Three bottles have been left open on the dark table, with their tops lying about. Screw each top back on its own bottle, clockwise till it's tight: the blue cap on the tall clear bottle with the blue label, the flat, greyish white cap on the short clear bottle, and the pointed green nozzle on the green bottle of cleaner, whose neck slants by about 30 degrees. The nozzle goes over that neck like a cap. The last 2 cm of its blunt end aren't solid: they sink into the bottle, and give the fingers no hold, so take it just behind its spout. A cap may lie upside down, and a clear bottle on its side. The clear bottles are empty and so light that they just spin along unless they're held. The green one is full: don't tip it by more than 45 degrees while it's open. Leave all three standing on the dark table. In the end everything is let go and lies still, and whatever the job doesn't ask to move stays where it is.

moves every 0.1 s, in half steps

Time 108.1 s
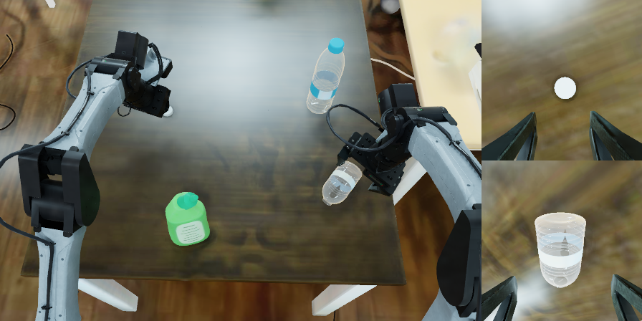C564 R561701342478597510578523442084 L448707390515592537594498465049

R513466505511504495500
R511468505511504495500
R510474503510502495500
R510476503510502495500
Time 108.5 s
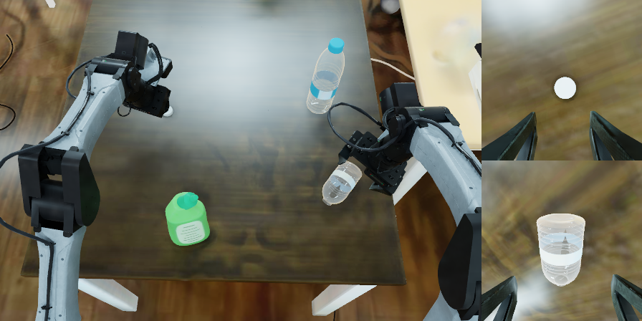C564 R561700342479597511578524442084 L448707390515592537594498465049

R510476503510502495500
R510476503508502495500
R508478503508502497500
R508478503508502497500
R508478503508502497500
R508478503508502497500
R508478503508502497500
R505502508511504495500 L505518508
R501528512517506492500 L512536515
R498546516517506492500 L516550520
R495550527517506492500 L517564524
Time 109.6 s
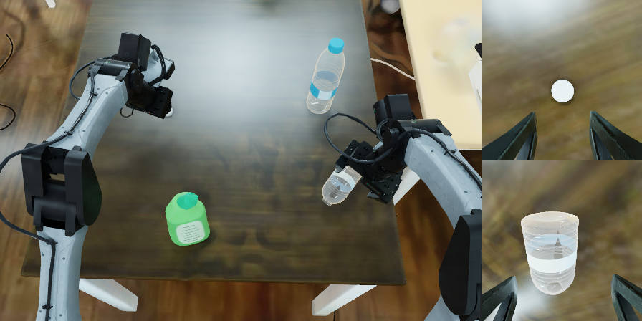C564 R560706339481597512578522442084 L449710390516592536593498464049

R496538539519506494500 L513564525
R498536540518506496500 L509550529
R500538534512506497500 L507530531506498499500
R501540528508504495500 L508520533508498499500
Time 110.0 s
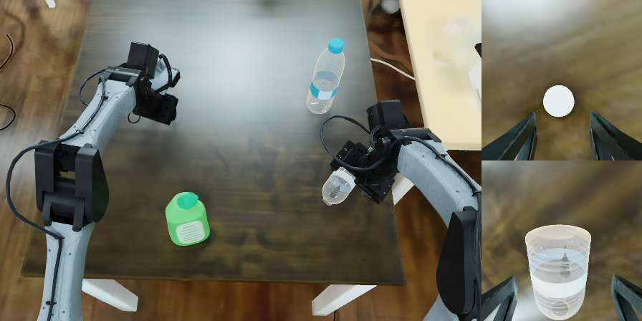C564 R559710343482597519577526442084 L451718391515593534593498464049

R500536522506504495500 L507516529508498499500
R502530516504502496500 L505518526506500499500
R503522512 L504518522
R503518512 L502514520
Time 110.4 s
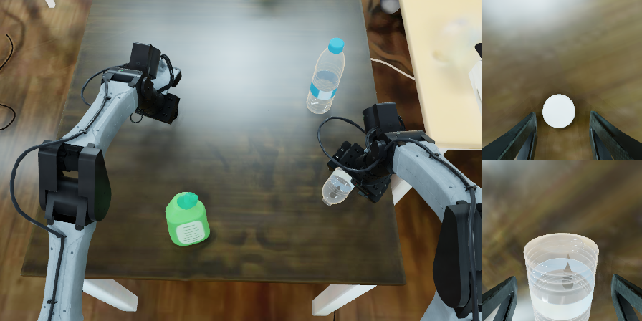C564 R559713345483596520577526442084 L451720393515592535594498465049

R505516508 L502512516
R505516506 L502508516
R505514506 L502508516
R504514504 L502508514
R504514504 L502508514
R504514504 L502508514
R504514504 L502508514
R504514504 L502508514
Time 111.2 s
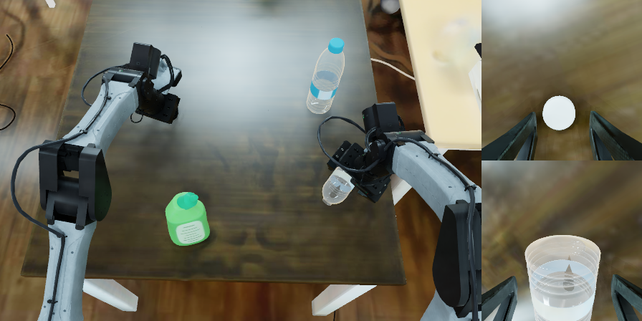C564 R559713345483596521577526442084 L451720393515592536594498465049

R504514504 L502510514
R504512504 L501508512
R504508502 L501506508
R502504502 L501506506
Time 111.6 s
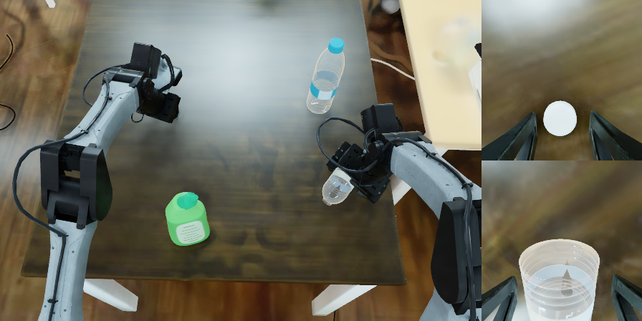C564 R559715345484597521577525442084 L451720394516592536594498465049

L501506506
L501504506
L500504504
L500506504
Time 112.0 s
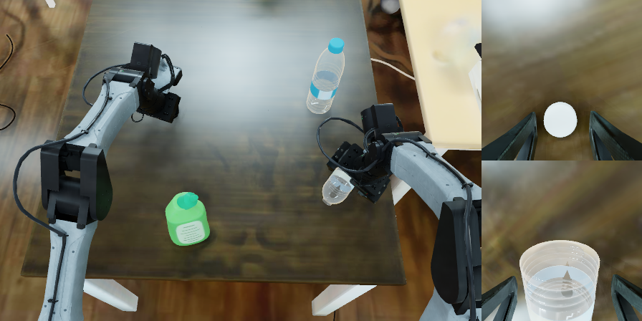C564 R559715345484597521577525441084 L451720394516592537594498465049

L500506504
L500506504
L500506504
L500506504
L500506504
L500506504
L500506504
L500506502
L500506500
L500506500
R498504496 L500506500
R495510494496500502500 L498508500
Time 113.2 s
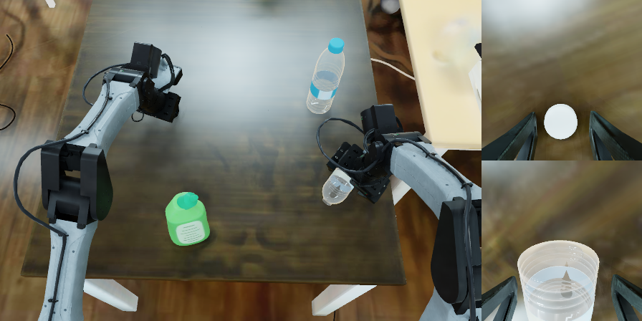C564 R559716345485597521577525441084 L452720395516592537594498465049

R493514493494500503500 L498508500
R493514495494500505500 L500510500
R491514493494498505500 L500510500
R491506495496498504500 L498510498
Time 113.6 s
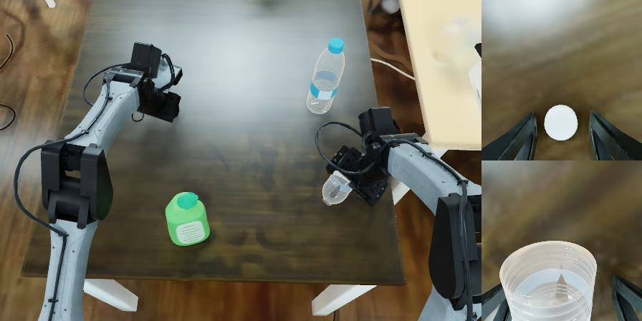C564 R559718344485597518577523440084 L452720395516591537594498465049

R492502497 L498510498
R492500497 L498510498
R492498497498498504495 L498510496498500500495
R492500497498498504495 L500510496498500500495
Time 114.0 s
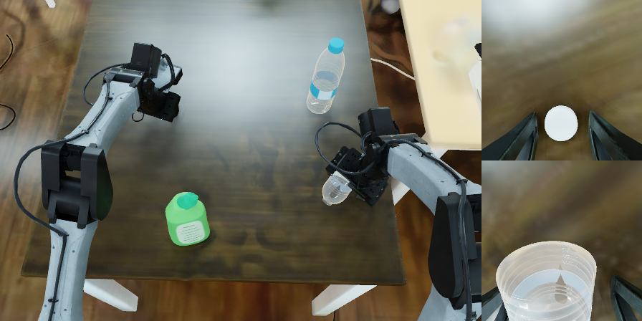C564 R559719344485597518577523440081 L452720395516591538594498465046

R492498497498498504489 L500510496498500500489
R492498497498498504489 L498510496498500500489
R492498497498500504489 L498510496498500500489
R492498497498500504489 L498512496498500500489
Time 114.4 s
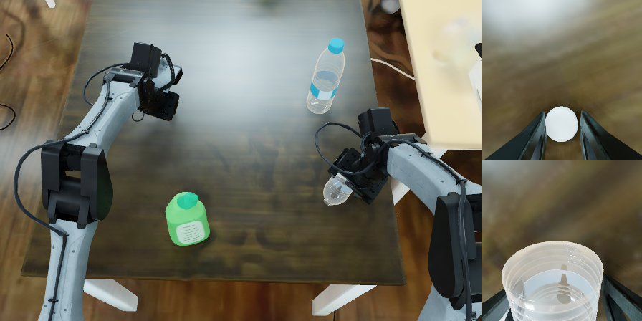C564 R559719344485597517577523440065 L452720395516591538594499465031

R494498499498500504489 L497512494498500500489
R494498499498498504489 L499512494496500500489
R494498499498498504489 L497512494496500500489
R494498499498498504489 L499512494496500500495
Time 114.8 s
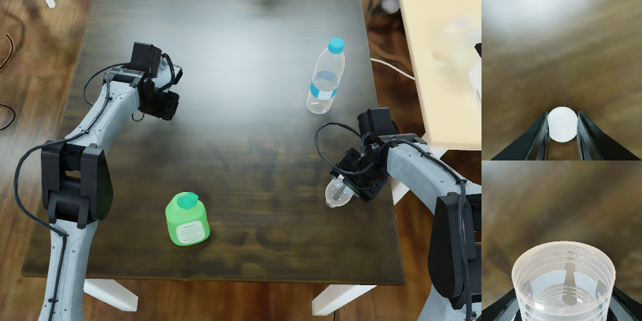C564 R559719344485597517577523440055 L452720396516591538594499465028

R494498499498498504489 L497512494496500500495
R494498499498500504489 L497512494496500500495
R494498499498500504495 L497512494496500500505
R494498499498500504495 L499512494
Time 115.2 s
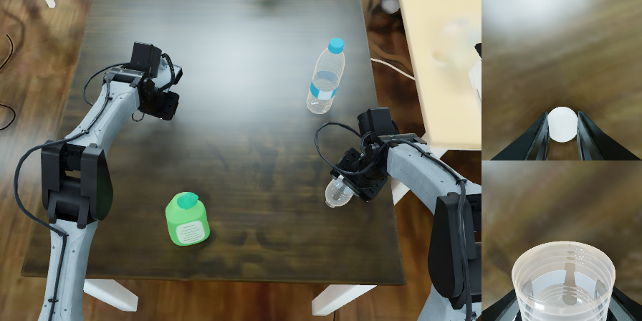C564 R559719344485597517577523440054 L452720396516591538594499465028

R494498499498498504495 L497512494
R494498499498498504505 L497512494
R494498499 L499512494
R494498499 L499512494
R494498499 L497512494
R496498498 L497512494
R496498498 L499510494
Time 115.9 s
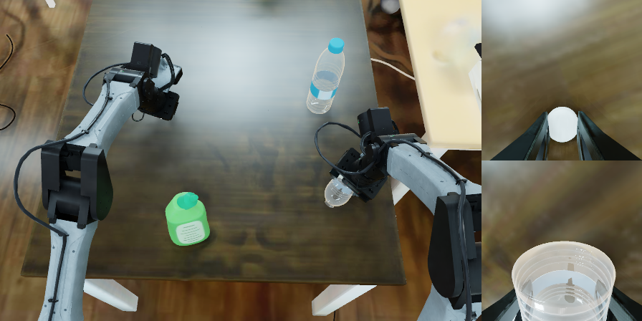C564 R559718344483597517577524440054 L452720396516591538594499465028

L497512494
L497512494
L499512494
L497512494
L497512494
L499512494
L497512494
L499512494
L499512494
L499512494
L499512494
L497512494
L497512494
L497510494
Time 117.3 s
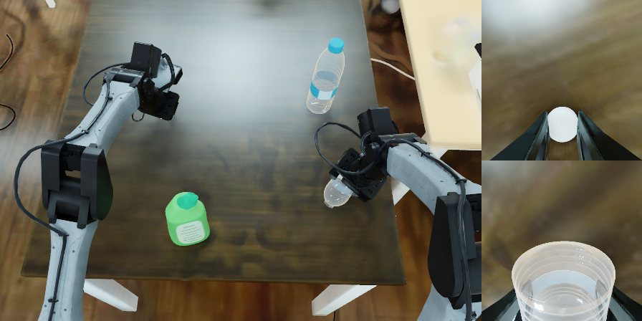C564 R558718344482597517577524441054 L452720396516591538594499465028

L499510494
L497510494
L499510494
L499510494
L495484470486498504500
L490456449475498507500
L485460423465498512500
L484468411461498514500
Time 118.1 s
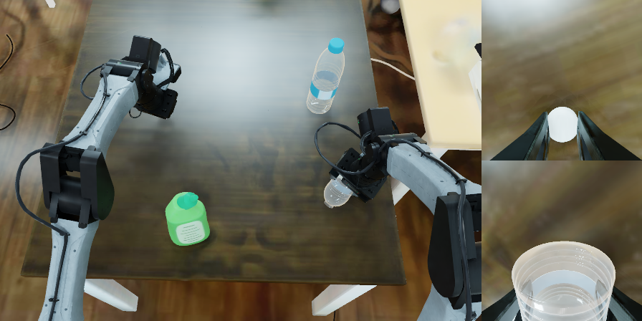C564 R558718344482597517577524441054 L451716391513594530594498465028

L480492394454498517500
L478494388452498517500
L476488396456498517500
L476492394454498517500
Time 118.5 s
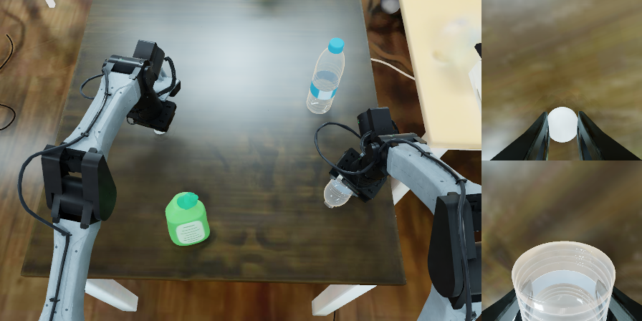C564 R558718344482597517577524441054 L449716378506599510594498466028

L481492420465498514500
L488490445477500509500
L492498467487500506500
L494504479490500503500
